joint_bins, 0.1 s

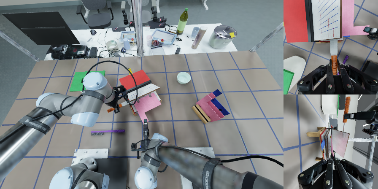R joints 153 -75 132 -45 150 97, 290 -31 149, 99 3 -12, 12 5 99, 3. L joints -103 -84 -117 -69 89 53, 378 149 206, 0 0 -100, -91 -41 0, 21. Camera 181 -34 810, 42 3 -91, -2 -100 -5

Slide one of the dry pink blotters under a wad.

127 130 129 120 127 125 0 128 128 128 128 128 128 0
